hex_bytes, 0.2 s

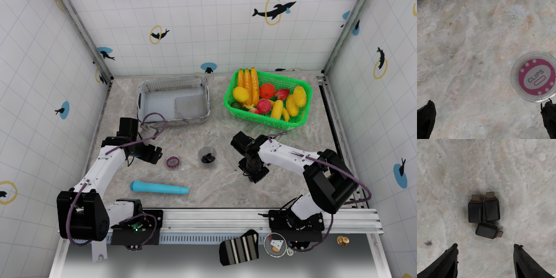R 124 928 344, 0 100 -1, 64 -1 -77, 47. L -286 873 436, 17 91 36, 91 0 -42, 92. Camera 971, -5 87 49, 100 5 0

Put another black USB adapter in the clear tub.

8007FD80D8008008007AE800800800800800800002
